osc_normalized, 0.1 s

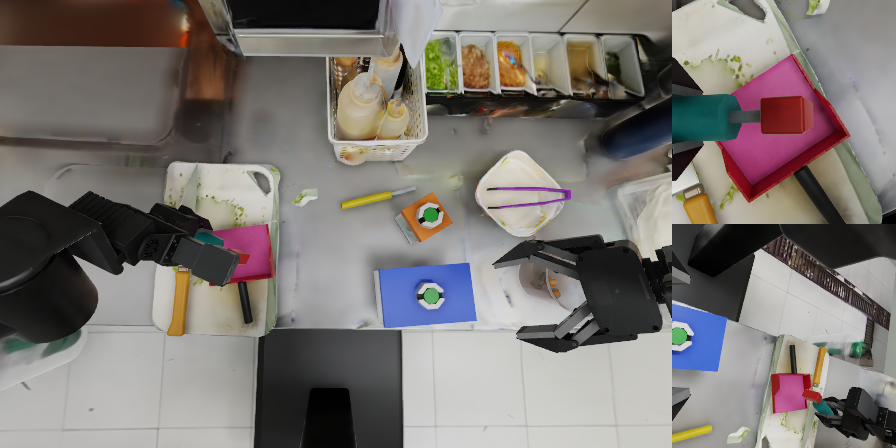R 262 -215 317, -18 68 -71, 97 26 0, 75. L 349 233 118, 6 -6 -100, -91 40 -8, 30. Camera 293 -6 707, 14 -1 -99, 0 -100 1

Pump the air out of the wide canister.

[0.000, 0.000, 0.000, 0.000, 0.000, 0.000, -0.41, -0.007, -0.029, 0.006, -0.025, 0.012, 0.011, 0.65]
